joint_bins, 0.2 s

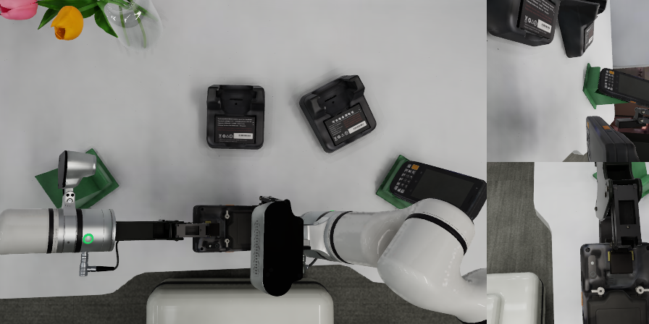R joints 28 110 -112 -94 -130 -84 138, 269 -33 136, 2 42 -91, 100 -4 0, 60. L joints -35 -96 145 37 27 68 -138, 274 51 141, -3 -90 -43, -1 -43 90, 32. Camera 296 -4 878, 10 -1 -99, -3 -100 0

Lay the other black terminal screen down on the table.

128 129 127 131 127 130 127 255 128 128 128 128 128 128 128 0
